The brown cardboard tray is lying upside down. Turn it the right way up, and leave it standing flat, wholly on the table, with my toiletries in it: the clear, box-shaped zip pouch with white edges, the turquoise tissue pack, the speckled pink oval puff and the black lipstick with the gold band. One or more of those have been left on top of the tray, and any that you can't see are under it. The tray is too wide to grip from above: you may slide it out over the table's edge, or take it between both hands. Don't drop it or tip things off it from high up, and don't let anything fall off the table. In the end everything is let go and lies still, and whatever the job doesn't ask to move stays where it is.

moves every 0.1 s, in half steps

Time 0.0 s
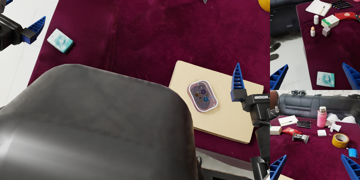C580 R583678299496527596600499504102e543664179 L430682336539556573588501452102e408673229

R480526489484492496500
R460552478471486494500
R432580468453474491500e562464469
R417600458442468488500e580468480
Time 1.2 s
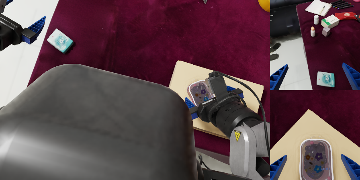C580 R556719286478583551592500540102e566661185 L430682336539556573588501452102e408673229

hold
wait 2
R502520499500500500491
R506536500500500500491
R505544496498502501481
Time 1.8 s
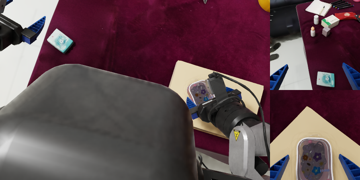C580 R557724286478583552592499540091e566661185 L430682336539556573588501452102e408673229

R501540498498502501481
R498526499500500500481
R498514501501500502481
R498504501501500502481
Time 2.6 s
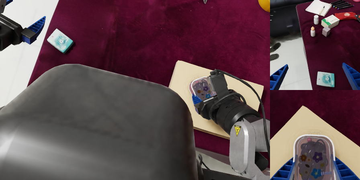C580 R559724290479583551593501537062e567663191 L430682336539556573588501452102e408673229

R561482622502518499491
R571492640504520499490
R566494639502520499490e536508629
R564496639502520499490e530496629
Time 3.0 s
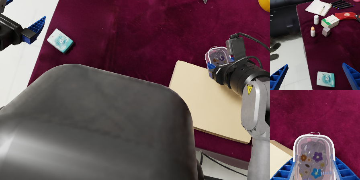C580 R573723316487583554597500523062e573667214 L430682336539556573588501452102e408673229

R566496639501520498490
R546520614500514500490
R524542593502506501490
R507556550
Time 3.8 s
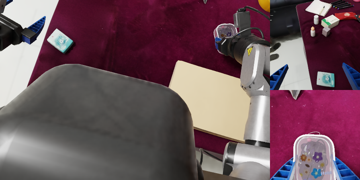C580 R583737338493583556599499515062e572665237 L430682336539556573588501452102e408673229

R494506502
R495500504
R495500504
R494498502
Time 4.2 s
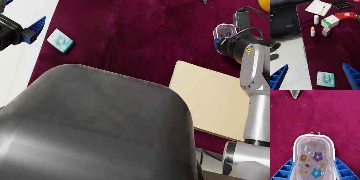C580 R582738339492583555599499515062e572665237 L430682336539556573588501452102e408673229

R496500501
hold
hold
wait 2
R500498500500500500535
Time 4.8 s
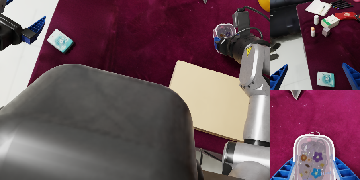C580 R582738339492583556599500515067e572665237 L430682336539556573588501452102e408673229

R500498500500500500535
R500474500500500500524
R500448500500500500506
R501424477496512499500
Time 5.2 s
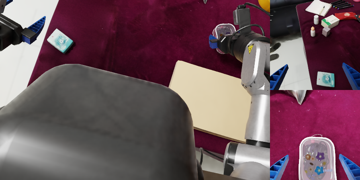C580 R581731338492584554599501513096e572666236 L430682336539556573588501452102e408673229

R500418450491524498500
R489446422487542498500
R484476403481560499500
R472508414484546503500
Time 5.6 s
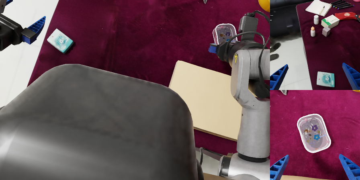C580 R580722323508589545598500482096e569669229 L430682336539556573588501452102e408673229

R478520440490528501500e499504467
R492532465494516500500e522492475
R502532485
R505520494
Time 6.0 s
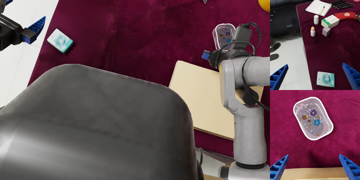C580 R576728316513591540595500470096e569669224 L430682336539556573588501452102e408673229

R505508494
R504502499
R504500499
R503500497
R503500497
R504500499
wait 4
R499522498500498500500
R497544497
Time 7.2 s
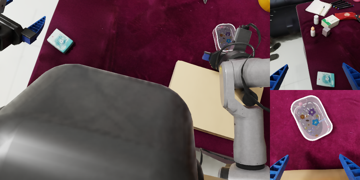C580 R577731316513590541596499471096e570669223 L430682336539556573588501452102e408673229

R491550476498498501500
R483538465e513494465
R482522445499496502500e520490448
R484506434500494500500
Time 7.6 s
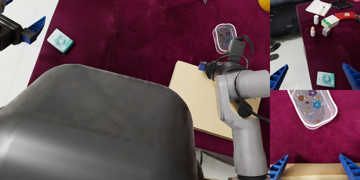C580 R575736310512590541596500472096e571669217 L430682336539556573588501452102e408673229

R480504418498496501500
R477504409498496501500
R479504408498496501500e507474412
R481504410498496501500e506468415
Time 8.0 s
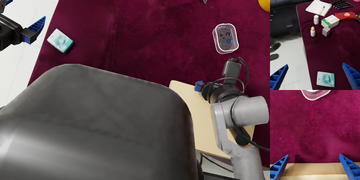C580 R571736292511590541597500475096e571665200 L430682336539556573588501452102e408673229

R485504429
R488504447498496501500
R494472479
R499442496
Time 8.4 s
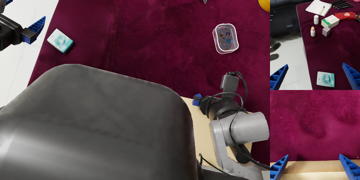C580 R569735283510591540597499477096e571662192 L430682336539556573588501452102e408673229

R499406498507506504500
R495388485512512507500
R490422451528534517500
R486458431543554527500e382424335
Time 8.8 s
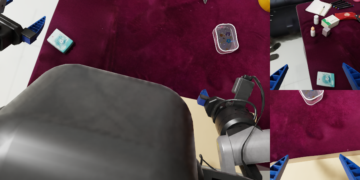C580 R568715280509584554592513463096e566654179 L430682336539556573588501452102e408673229

R479486394542562536500e325386327
R480488385544564535500
R483492380542566536500
R481496380544566537500e390364451
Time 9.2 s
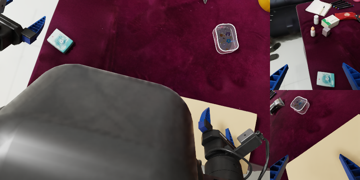C580 R563711262518564575564550442096e538631154 L430682336539556573588501452102e408673229

R479502379543564539500e456390471
R480508377544562543500e508424483
R468522364544542556500
R461534353545524568500
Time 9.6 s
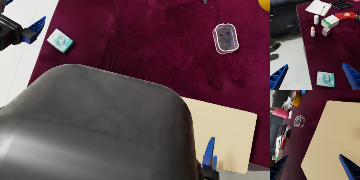C580 R560711241528546584520583448096e542620152 L430682336539556573588501452102e408673229

R467564376542512563500e651568537
R474588405535506554500e662642588
R484602459519498528500e616654601
R491608492507492510500e563644606
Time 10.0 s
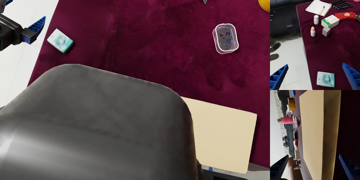C580 R557727225523537590492593464096e565639164 L430682336539556573588501452102e408673229

R492580515502490501500
R489550518
R492524509
R492506507
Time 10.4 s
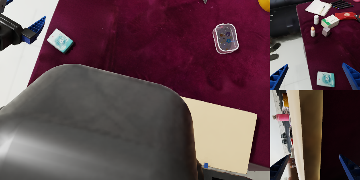C580 R556736228520536591493593465096e568651175 L430682336539556573588501452102e408673229

R496500501
hold
hold
R497500520500502500490
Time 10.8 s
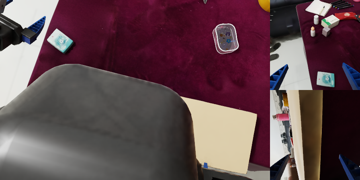C580 R556736228520536591493593464094e568651175 L430682336539556573588501452102e408673229

R497500540500502500490
R500498550502502501481
R504498549502502499481
R503500537500500500481
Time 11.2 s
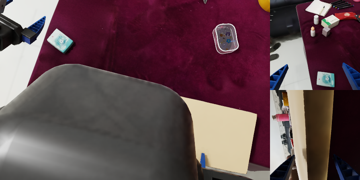C580 R555736237521536591492593465069e570652177 L430682336539556573588501452102e408673229

R502498527500500500481e516506518
R504500513500500500481e510506514
R498498507502498501481
R503468510502500499481
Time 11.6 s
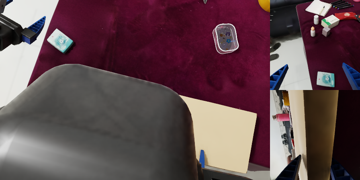C580 R556735239521535591492594466048e572652178 L430682336539556573588501452102e408673229

R505436517501500498481
R506408521518502497481
R508394521534502494481
R506418515529500493481
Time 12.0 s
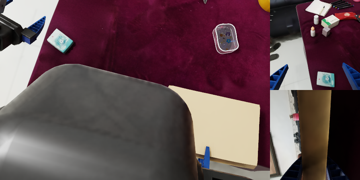C580 R556717244522521595495598480037e576647177 L430682336539556573588501452102e408673229

R507446508519500494481
R504474505508500498490
R502492501502500499490
R502498499500500500490
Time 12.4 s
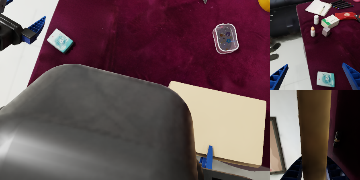C580 R557712245522515596497599486037e577646177 L430682336539556573588501452102e408673229

hold
hold
R494488521504494484490
R485476542507486469490
R475464570513476452490 Le465482487
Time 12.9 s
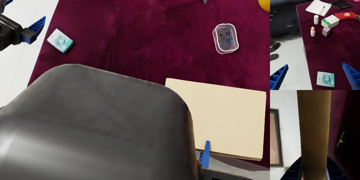C580 R554709250517509598514598489037e578647178 L430682337539556573588501452102e407673228

R467456587515468439490 Le454476485
R466450596519466436490 L501504496
R466450596519466436490
R466450596519466436490 Le466478489
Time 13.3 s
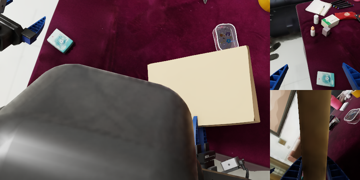C580 R546700268492495600558581508037e585646186 L429682336539556573588501452102e403671227

R464448596519466436490 Le459474489
R464446596518466434490e542472537 L501504498
R463446594520466434490e542466537
R470450588520468434490
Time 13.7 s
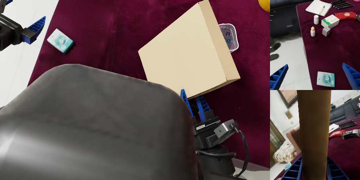C580 R538691287465495593584542534037e594640194 L430682336539556573588501452102e399669226

R469456584518466434490
R471470571520466435490
R474482560522468435490 Le486490496
R479498548529472435490 Le486490496
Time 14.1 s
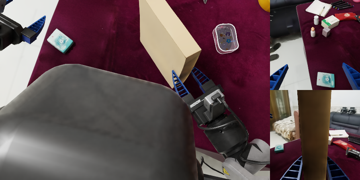C580 R532688299443504582582494557037e601634204 L430682336539556573588501452102e398668226

R481502541536474437490
R486518536536478437490
R485522534536478437490
R486526529536478437490
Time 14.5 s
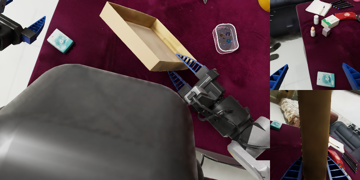C580 R529691305434513574561450562037e602635210 L430682336539556573588501452102e397667225

R487526527536476437490
R485530521536476439490 L505530496493502506500
R487534519536476439490 L510560493486506510500
R488534516534478440490 L520598490479510515500
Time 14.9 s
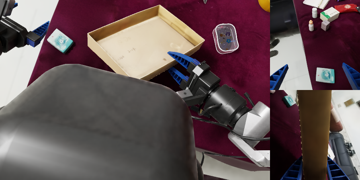C580 R527698309431526567518416551037e601636215 L430688336538561569587502450102e397667226

R491530513536478439490 L524620489475512520500
R489532512532480447490 L530630487469516524500
R488540514528482454490 L530628489468516524500
R489554512513490475490 L525610495478512517500e498508549
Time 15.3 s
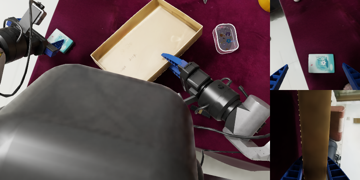C580 R525707311434539564472408527037e599640217 L435717333532581550581505441102e398670235

R492568507 L521594500488508510500e502506529
R494560502 L511570503495504506500
R496546501 L510546505
R499522502e495506518 L506520505
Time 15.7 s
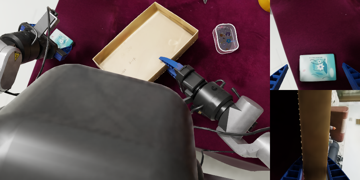C580 R524718312435540564471408527037e596647219 L438730333530584546579505439102e399671238

R498508501e503496516 L502506501
hold
hold
hold
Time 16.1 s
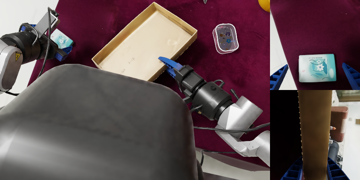C580 R524718312434539564472408527037e596646221 L438730333530584546579505439102e400672238

hold
hold
R493520506494500495540 L502512499500500500490
R487538512488500489540 L506524498500500500490
R493532504488500489540 L503530497498500499481
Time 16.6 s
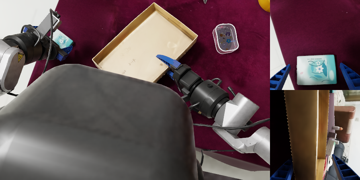C580 R524723312437546562467411532067e596647223 L438732334530583546579505439093e401672238

R505520490491500490535 L502528499498500499481
R523508472491500492522 L500518500500498500481
R532494466493500496510 L502510499500500500481
R529450471491500492500 L499504498500500500481
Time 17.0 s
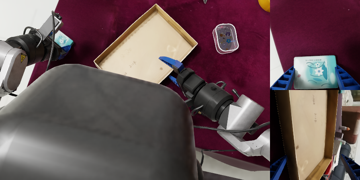C580 R529724307440555559461416538102e599641222 L439736334530583546579505439066e401672238

R517412480488500489500 L499502496498500501481
R524414510484520501500 L499470496498500501481
R539442526476540511500 L499436498500500500490
R556482533471558521500 L526408488502506499490
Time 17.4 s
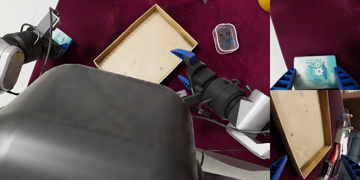C580 R537712309451563560473423558102e604632219 L440728333531584545579504438065e400672239

R563502544468568526500e480548462 L552402470500512500490
R566514545467572529500e471564471 L592442452499522498490
R567512549469572528500 L617484438501528496490e502502501
R569512550469574528500 L630506426496530495490e509504502
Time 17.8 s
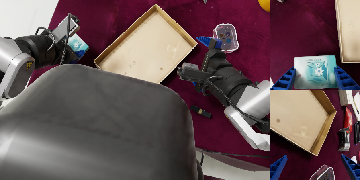C580 R551716317472572564524441577102e599641217 L459718323539583539569503427065e401672240

R567510551469574528500 L626506427497530497490
R566508553469572528500 L628508431499532496490
R565508556469570528500 L628510431498534494490
R565508556468570526500 L600536456497522497490e525512522
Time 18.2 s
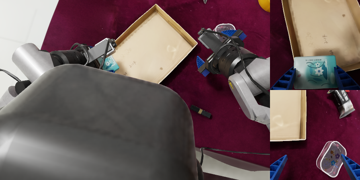C580 R566720326488583554572469563102e593649226 L484721309548583529552500414065e407675241

R564508554468572526500 L573560480499508498490e525510520
R552506547469572528500e461518587 L536564494
R539506539469570528500e460508589 L517554495
R532516538479550521500 L502544501
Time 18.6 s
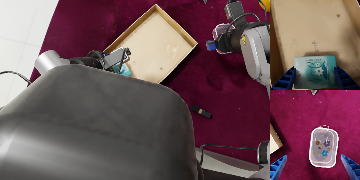C580 R577723333495593537597495524102e587651243 L491732308549582528550500413065e410676243

R539528541487530512500 L500538500
R525536528493514506500 L498522499e493498511
R508534521 L499508498e491498513
R497522509
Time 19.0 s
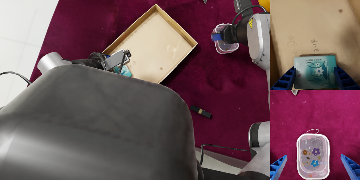C580 R583730338496594533599499515102e583651251 L491736308549582528550500413065e409676244

R494508502
R495498504
R495498504
R495498504
R495498504
R494500502
R496500501
